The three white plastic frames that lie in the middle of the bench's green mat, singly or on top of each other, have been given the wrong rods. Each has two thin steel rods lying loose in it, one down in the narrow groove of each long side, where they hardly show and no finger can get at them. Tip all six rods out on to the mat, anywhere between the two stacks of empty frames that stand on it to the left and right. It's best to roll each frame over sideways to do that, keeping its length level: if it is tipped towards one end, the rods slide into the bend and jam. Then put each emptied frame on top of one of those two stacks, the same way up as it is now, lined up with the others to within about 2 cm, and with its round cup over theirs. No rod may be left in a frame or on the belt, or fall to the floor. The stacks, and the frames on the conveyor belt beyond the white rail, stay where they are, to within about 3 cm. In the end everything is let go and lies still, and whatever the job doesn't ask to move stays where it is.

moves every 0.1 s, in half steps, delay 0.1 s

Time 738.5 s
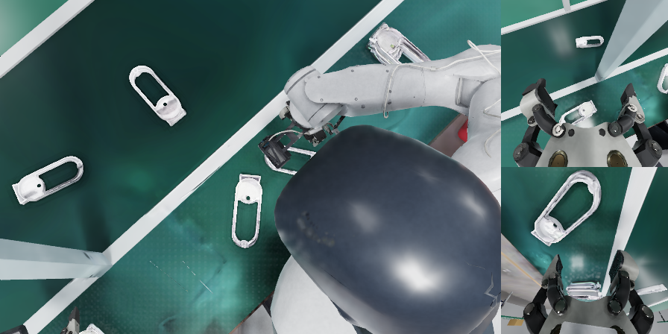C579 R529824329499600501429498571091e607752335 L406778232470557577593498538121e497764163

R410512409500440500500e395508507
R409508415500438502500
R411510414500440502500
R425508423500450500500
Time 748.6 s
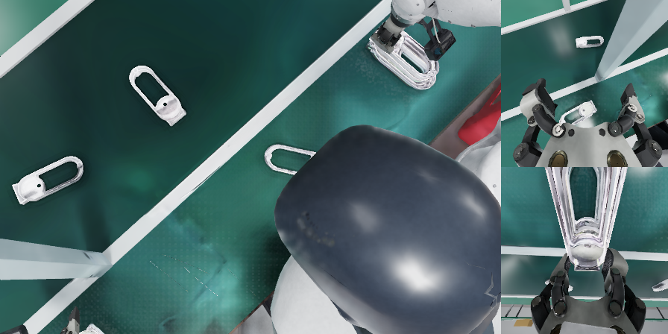C579 R586821386499600498432498427062e631708343 L406778232470557577593498538121e497764163

R500498504
hold
hold
R502500502500500500531
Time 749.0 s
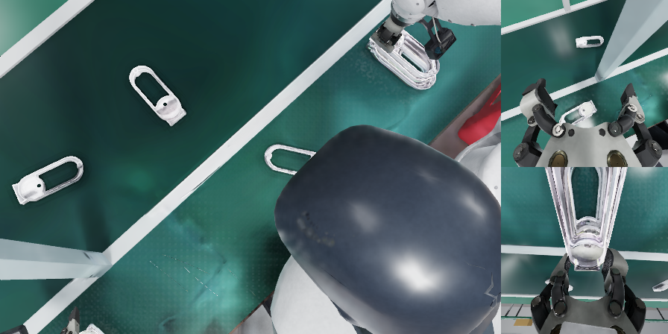C579 R586821386499600498432498427062e630708344 L406778232470557577593498538121e497764163

R500500502500500500531
R500500500500500500524
R500500500500500500507
hold
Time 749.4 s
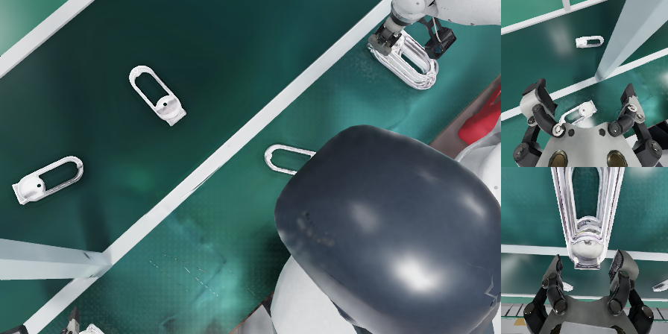C579 R586821387499600499432498427092e630708344 L406778232470557577593498538121e497764163

hold
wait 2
R497470494498506500500
R491442489498510500500
R464438471493532505500
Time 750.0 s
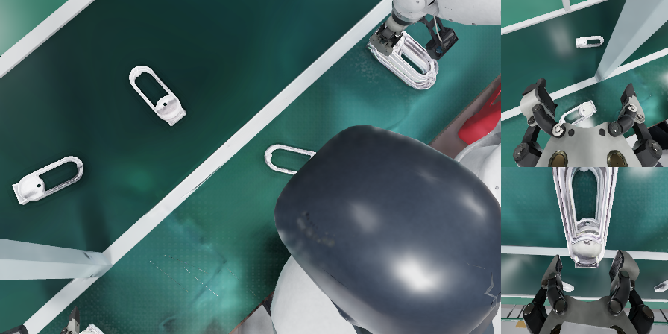C579 R586816385501600497429499429092e632707342 L406778232470557577593498538121e497764163

R446450453487552509500
R441476442487554511500
R443494443487554511500
R451508439487554509500
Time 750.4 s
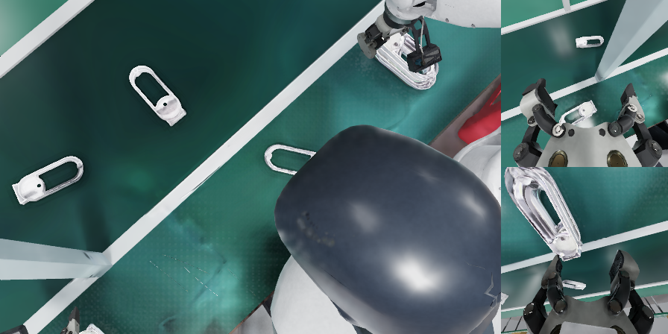C579 R575810375491599490407488464092e636708340 L406778232470557577593498538121e497764163

R457514442489556507500
R465518439489556505500
R472518437492556503500
R478520436492556501500
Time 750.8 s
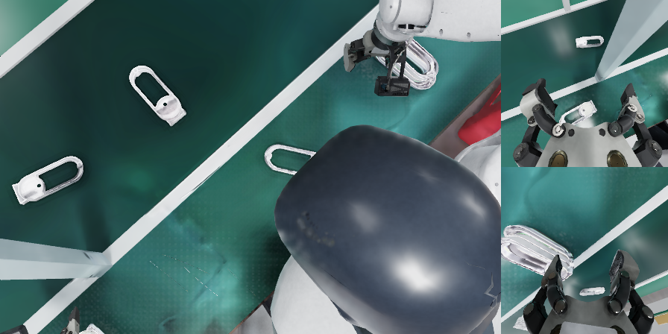C579 R567813364482598490402483508092e637709339 L406778232470557577593498538121e497764163

R482522434490556501500
R488524435490556499500
R492524435490556499500
R494524435490556499500
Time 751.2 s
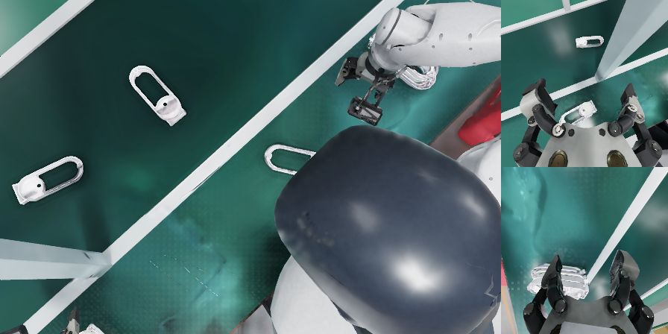C579 R563817352477597492415484550092e639711338 L406778232470557577593498538121e497764163

R498526436490556497500
R494526431491556493500
R486524430493556493500
R476520430495554493500
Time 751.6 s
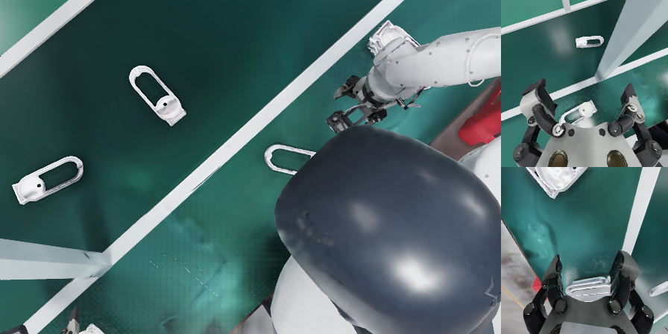C579 R561822341477597498445489583092e636713339 L406778232470557577593498538121e497764163

R474520427495552489500
R468516427495552488500
R462514428495552488500e427540534
R454512428495550486500e419552527
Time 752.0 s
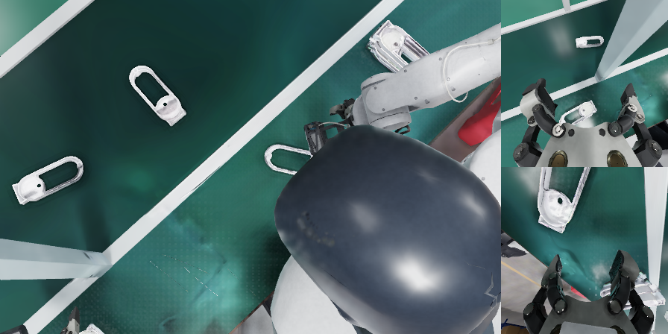C579 R556826329486599505485493599092e624717346 L406778232470557577593498538121e497764163

R453512425493552485500
R454508436493542487500
R459506448493534489500
R469504465495524493500
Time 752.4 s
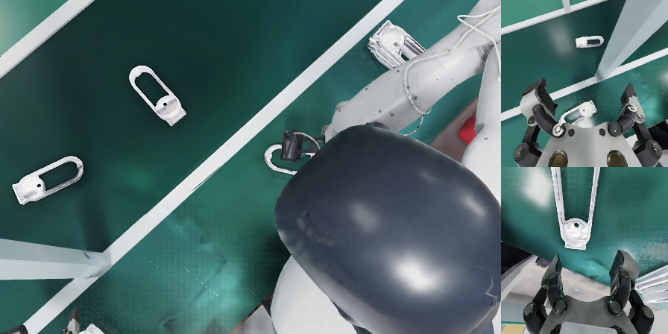C579 R549827316498600503520497598092e610725349 L406778232470557577593498538121e497764163

R478504478496514496500
R489502489498506498500
R492500495
hold
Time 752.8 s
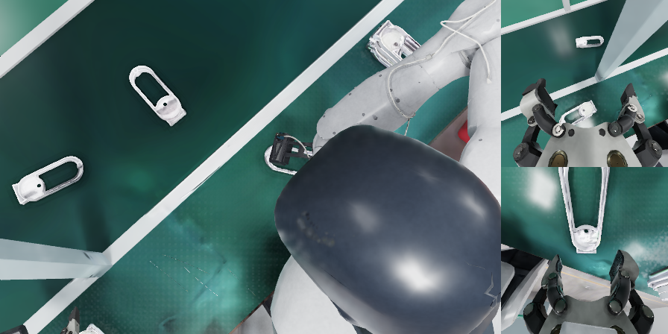C579 R546828313500600501525499597092e604729349 L406778232470557577593498538121e497764163

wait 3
R496526502
R494550501502498502500
R498554498
R504546496
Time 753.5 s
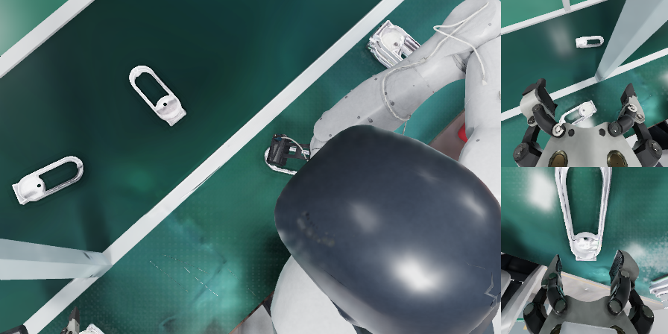C579 R545835314499600502525498597092e603732348 L406778232470557577593498538121e497764163

R504532498
R502524498
R500514498500498500460
R500506498500498500460e507510495
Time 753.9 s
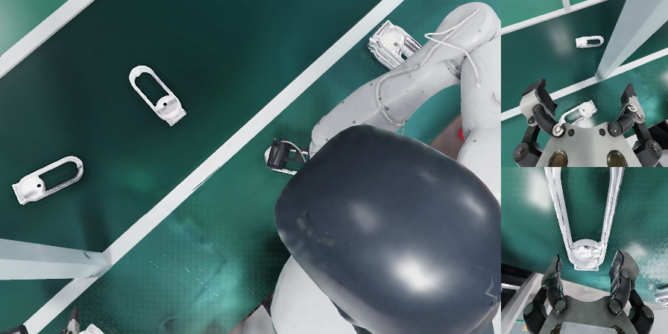C579 R545840314499600502525498597080e602735347 L406778232470557577593498538121e497764163

R500502500500500500465e508506497
R502500500498502500483
R502500500500500500483
R502500502500500500483
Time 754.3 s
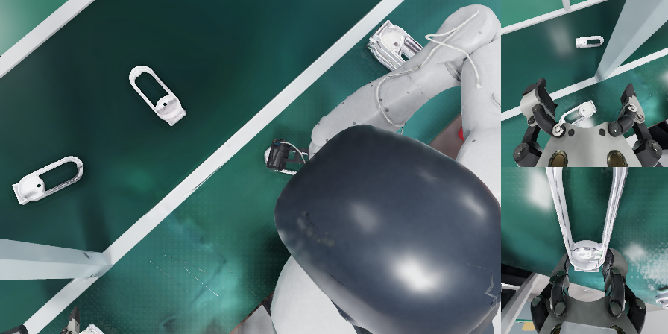C579 R545840314499600502524498597062e603735347 L406778232470557577593498538121e497764163

R502466500
R502430500
R496448502
R494480503
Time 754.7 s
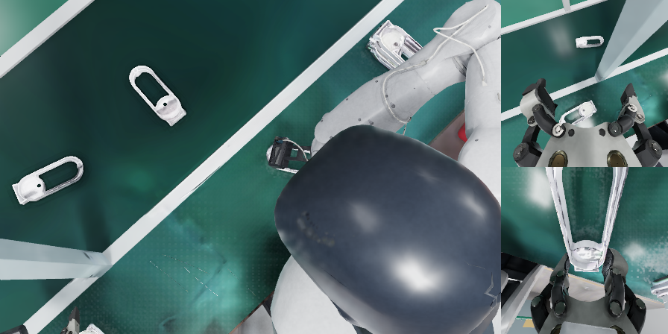C579 R545832314499600502524498597062e604732348 L406778232470557577593498538121e497764163

hold
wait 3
R489498493502484500490
R477496486504468498490
R464494475504452498490
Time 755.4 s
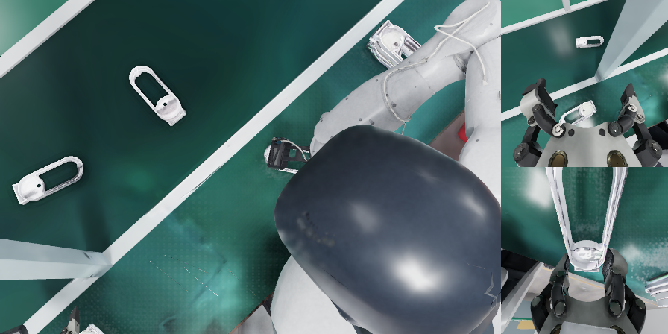C579 R544831312500600503514497599062e600731349 L406778232470557577593498538121e497764163

R454492472506440501490
R453490470508436503490
R453490470510436503490e434500496
R453490470510436503490e438502492
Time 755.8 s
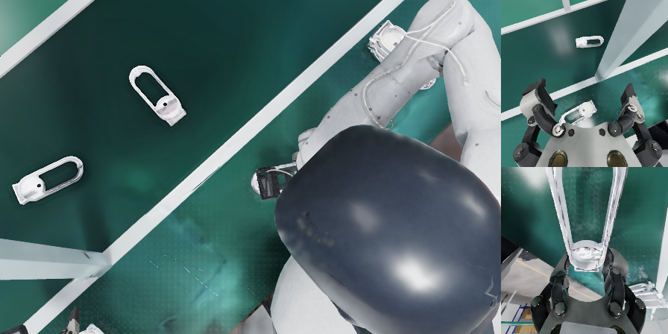C579 R534829307497600508469491595062e587729349 L406778232470557577593498538121e497764163

R453492468508438505490
R453492470510438505490
R455492470509438507490
R453490470509438509490
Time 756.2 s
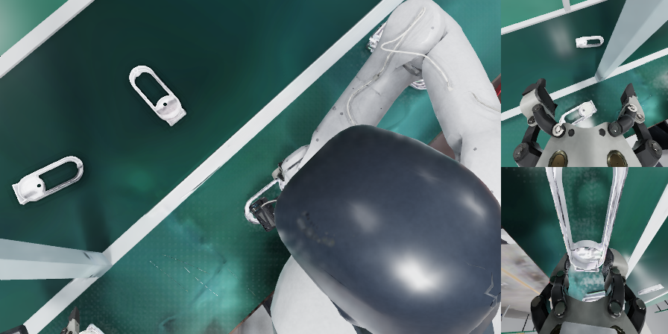C579 R524827301488599510431484571062e575728348 L406778232470557577593498538121e497764163

R453492470507438509490
R451490467507438513490e465490489
R450490471507440515490e473492492
R455492468505440514490
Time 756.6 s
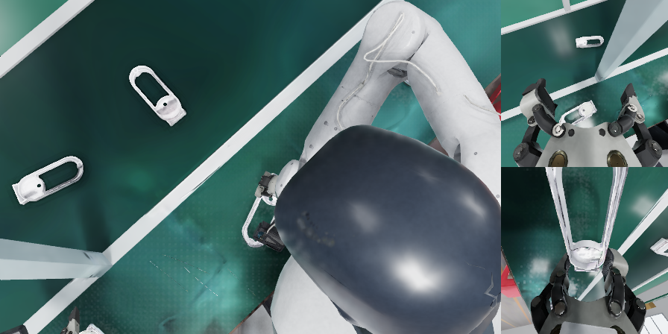C579 R514825294475597507409474533062e567724346 L406778232470557577593498538121e497764163

R455492470505440516490
R454492474504442520490
R452492474502442522490
R454492476498444524490e500486502
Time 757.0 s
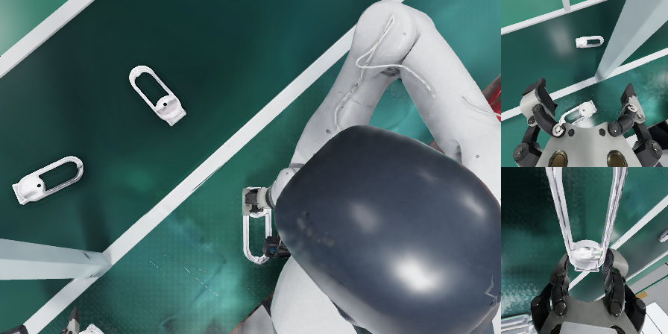C579 R504823287460591494409460491062e563721345 L406778232470557577593498538121e497764163

R452492478496446526490e506490505
R455494482491452529490
R453494484487454533490
R457496492480464538490
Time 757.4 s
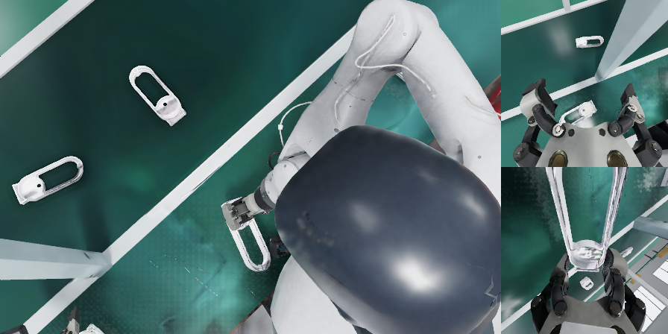C579 R493820280446578469431438463062e564720346 L406778232470557577593498538121e497764163

R458496496476474544490
R468502501470484543490
R472504501466490543490
R474504504466492543490e530590479
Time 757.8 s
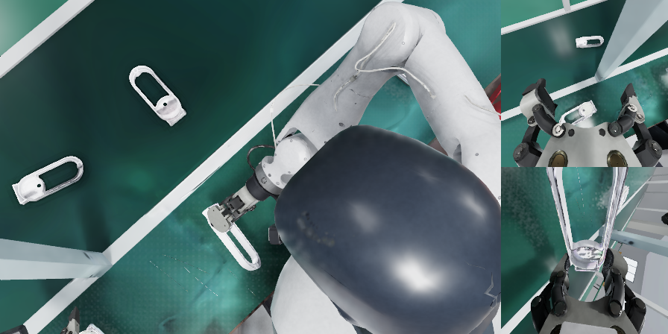C579 R484816278430546445463411472062e568728345 L406778232470557577593498538121e497764163

R472502499464492545490e521600464
R474498502464494541490
R480500498469494535490
R484484495471496534490
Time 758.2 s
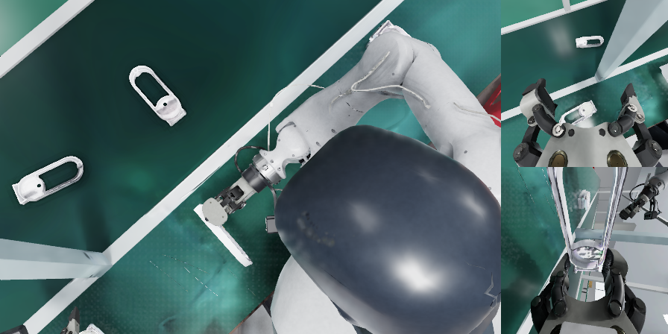C579 R479813279426506433495400496062e572745337 L406778232470557577593498538121e497764163

R490474495473500530490e519576445
R494458495473500528490e537570449
R498444504471504528490
R499436506473504528490
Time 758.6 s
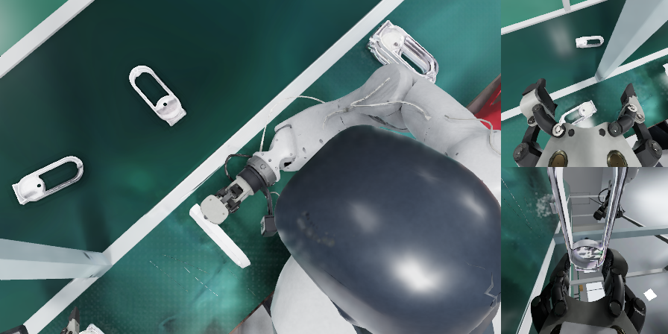C579 R478804278429477433517403516062e575759327 L406778232470557577593498538121e497764163

R499430506471504528490
R495436506474504524490
R496444502480504520490
R498462500487502515490
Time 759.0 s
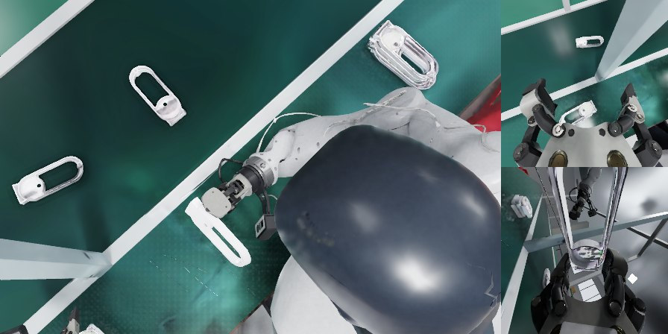C579 R479791279435454440534411531062e579766319 L406778232470557577593498538121e497764163

R498474500489502509490
R498488498496500504490
R500496496e505510486
Re505508486
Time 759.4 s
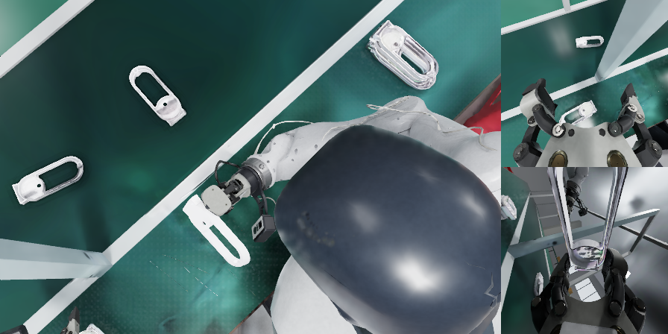C579 R479788279437450441537414534062e579768316 L406778232470557577593498538121e497764163

hold
hold
hold
hold
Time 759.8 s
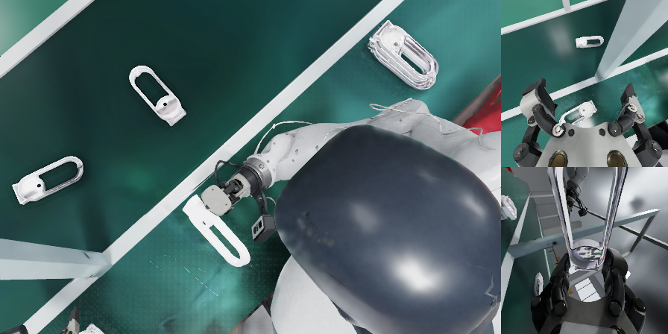C579 R479788279436449442538414534062e581768317 L406778232470557577593498538121e497764163

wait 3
R518504524509494489490
R536508545518486478490
R561512584531480469490
R573512599540476461490e582432592
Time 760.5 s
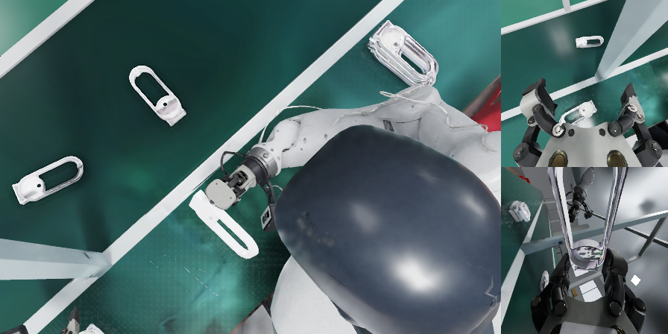C579 R485789285437466430521406528062e588762325 L406778232470557577593498538121e497764163

R580510612546476462490e577422581
R582504616545478466490
R582506616547478468490
R582508614547480468490
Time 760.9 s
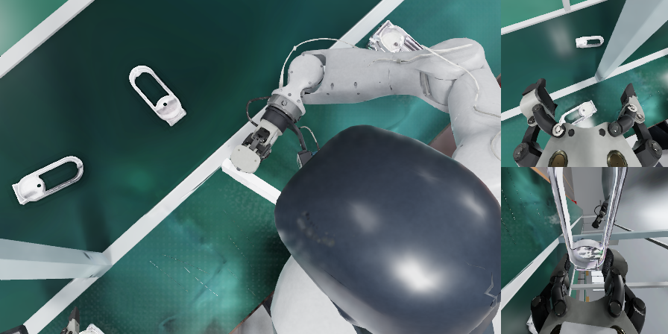C579 R502792306449507414491400497062e600747340 L406778232470557577593498538121e497764163

R582506614547484470490
R582504612547486474490
R582506610546490476490
R583504608544496478490
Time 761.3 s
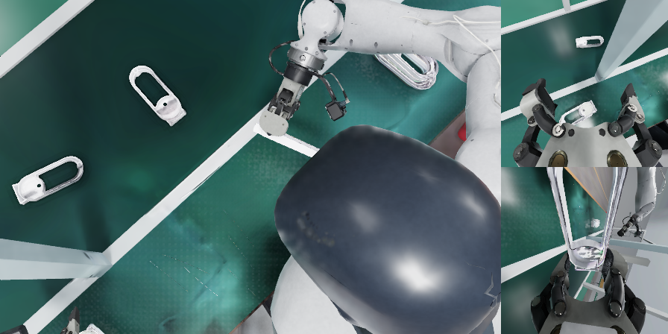C579 R519794327464545418474411462061e608734347 L406778232470557577593498538121e497764163

R585504606542502480490
R589504604540506482490
R593506601540508480490
R598508597540510480490
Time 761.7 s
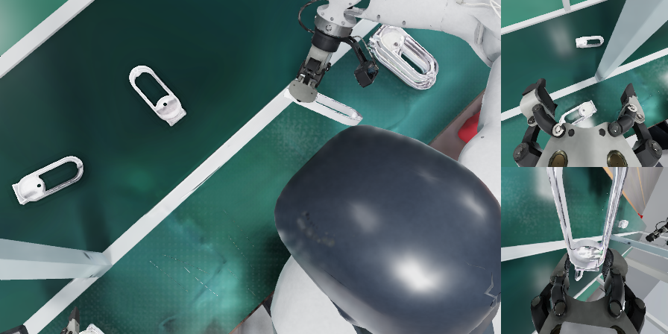C579 R537796347472572437461431439061e618724347 L406778232470557577593498538121e497764163

R600510591538510481490
R602512590538512479490
R605516584538514479490
R607516578538514479490
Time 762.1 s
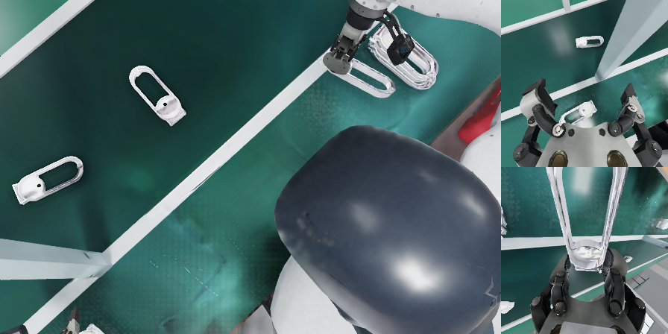C579 R557800366481591462447458426061e629718343 L406778232470557577593498538121e497764163

R612522574536514479490
R610528572536516479490
R597538559530514481490
R580540547524512482490
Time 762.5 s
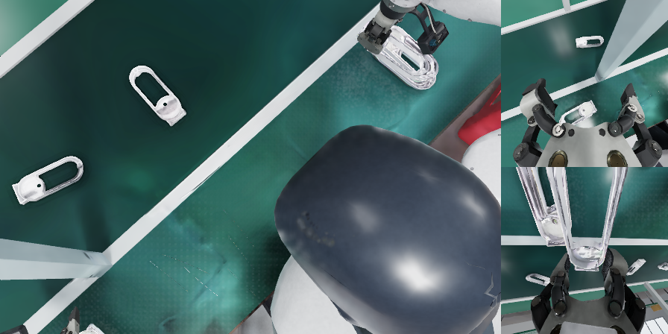C579 R577806379492599486436484425061e636713339 L406778232470557577593498538121e497764163

R562542546521508486490e491458509
R556546545521508488490e487468511
R541540534515506491490e485478513
R519526514504502496490
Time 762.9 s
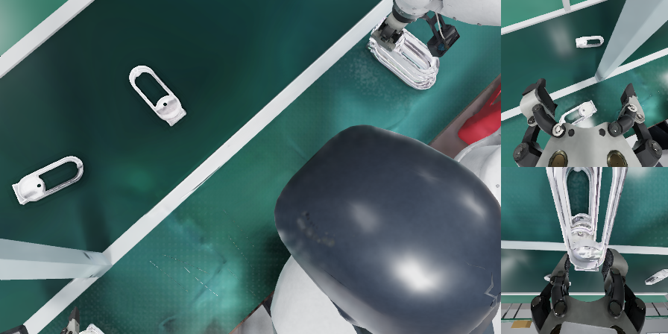C579 R586815385499600497432497427061e635708340 L406778232470557577593498538121e497764163

R503516506
R506514501
R504508500
Re491490505
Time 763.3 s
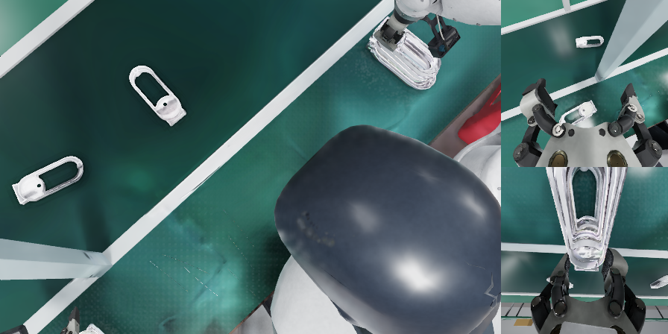C579 R586817386499600498432498427061e633707342 L406778232470557577593498538121e497764163

Re494490503
R504500500
hold
hold
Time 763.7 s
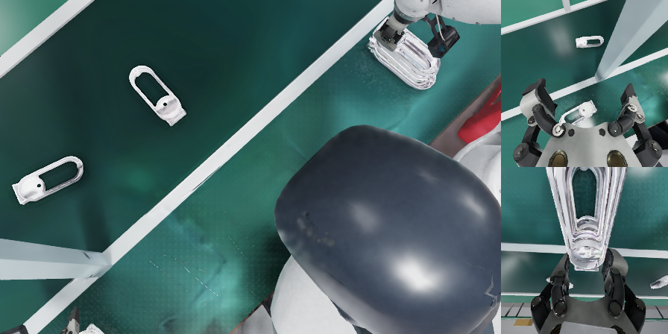C579 R586817386499600498432498427061e632706342 L406778232470557577593498538121e497764163

R502500500500500498532
R502500500500500498532
R500500500500500500524
R500500500500500500506
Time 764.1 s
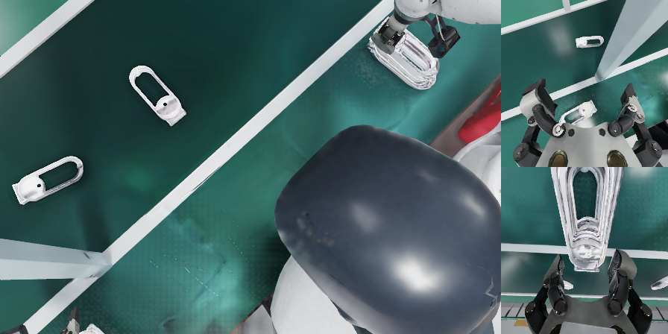C579 R587817386499600498432498427091e633706342 L406778232470557577593498538121e497764163

hold
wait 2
R500478500
R500456500
R496432502
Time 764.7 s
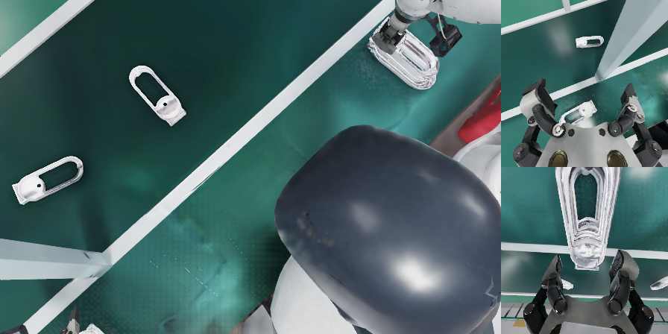C579 R587813385501600497432499427092e635705341 L406778232470557577593498538121e497764163

R494416503
R491420505
R489430507
R493452505
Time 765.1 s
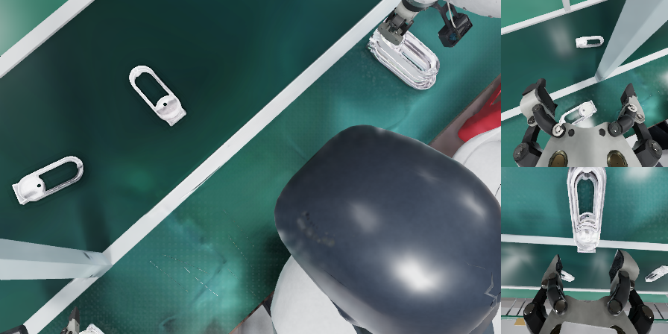C579 R587799385500600497432498427092e639703337 L406778232470557577593498538121e497764163

R496468504
R496486500e498478500
R496496500e496480502
hold
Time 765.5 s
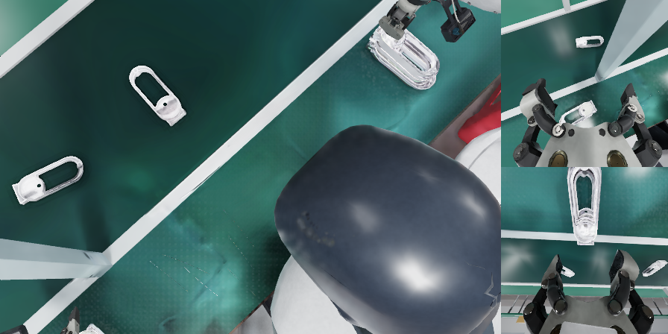C579 R586795386499600498432498427092e640701336 L406778232470557577593498538121e497764163

hold
hold
hold
hold
